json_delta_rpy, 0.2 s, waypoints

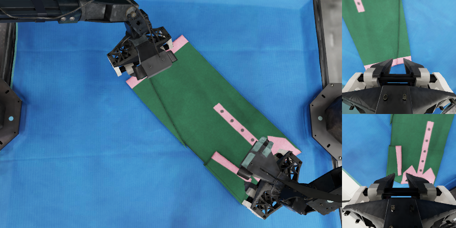R -143 -206 58, 19 25 -95, 80 -60 0, 35. L 120 53 58, -29 -15 -94, -50 87 1, 33. Camera -156 13 792, 22 -3 -98, 1 -100 3

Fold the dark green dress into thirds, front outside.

{"right": {"position": {"x": 3.2, "y": 1.8, "z": -9.6}, "rotation": {"roll": 0.0, "pitch": -0.1, "yaw": -0.8}, "grip": 0.50}, "left": {"position": {"x": -5.6, "y": -3.1, "z": -9.5}, "rotation": {"roll": 0.0, "pitch": 0.0, "yaw": -1.8}, "grip": 0.50}}
